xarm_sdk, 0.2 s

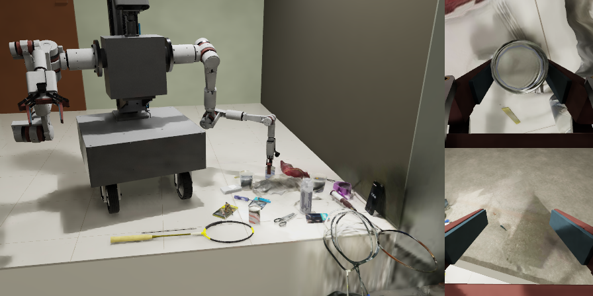R 723 -405 644, 77 -1 -64, -1 -100 1, 78. L 150 721 69, 1 0 -100, 80 -60 1, 58. Base. Camera 1967 -372 977, -86 38 -34, 40 92 0
right.set_servo_cartesian([723.2, -405.0, 644.5, 179.5, -50.6, -0.3])
right.set_gripper_position(850)
left.set_servo_cartesian([150.4, 721.0, 69.4, 179.6, -0.2, 53.2])
left.set_gripper_position(633)
base.move(0.0, 0.0, 0.0)

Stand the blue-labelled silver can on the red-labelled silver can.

right.set_servo_cartesian([723.1, -404.9, 644.5, 179.5, -50.6, -0.3])
left.set_servo_cartesian([150.9, 721.1, 81.4, 179.7, -0.2, 53.2])
left.set_gripper_position(447)
base.move(-0.1, -0.1, 0.0)
